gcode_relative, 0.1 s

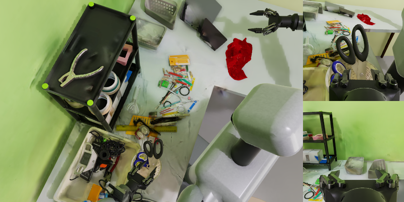R 290 -573 298, 84 46 -27, 48 -88 -2, 89. L 219 206 160, 3 -83 -56, -97 -15 17, 52. Camera 150 279 1273, 22 -25 -94, -75 -66 0

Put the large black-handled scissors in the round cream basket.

T2 G91 G1 X-1.0 Y9.6 Z15.7 A0.0 B0.0 C0.0 S51.8
